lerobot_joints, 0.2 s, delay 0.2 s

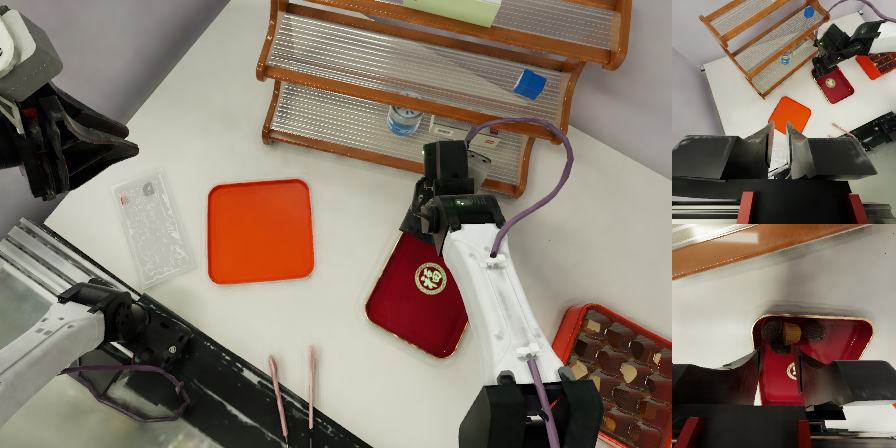R joints 36 131 104 -44 10 26, 407 -40 28, 36 3 -93, 11 -99 1, 43. L joints 15 54 88 -71 36 24, 207 283 372, 80 -36 -48, -40 -92 1, 20. Camera 150 -1 762, 24 14 -96, 53 -85 1
{"right_j1.pos": 36.3, "right_j2.pos": 131.1, "right_j3.pos": 103.6, "right_j4.pos": -44.0, "right_j5.pos": 10.4, "right_j6.pos": 26.0, "right_grip.pos": 50, "left_j1.pos": 15.2, "left_j2.pos": 53.9, "left_j3.pos": 88.0, "left_j4.pos": -71.3, "left_j5.pos": 36.2, "left_j6.pos": 23.9, "left_grip.pos": 23}

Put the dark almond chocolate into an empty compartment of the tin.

{"right_j1.pos": 36.3, "right_j2.pos": 131.1, "right_j3.pos": 103.5, "right_j4.pos": -44.0, "right_j5.pos": 10.4, "right_j6.pos": 26.0, "right_grip.pos": 35, "left_j1.pos": 15.2, "left_j2.pos": 53.9, "left_j3.pos": 88.0, "left_j4.pos": -71.3, "left_j5.pos": 36.2, "left_j6.pos": 23.9, "left_grip.pos": 23}
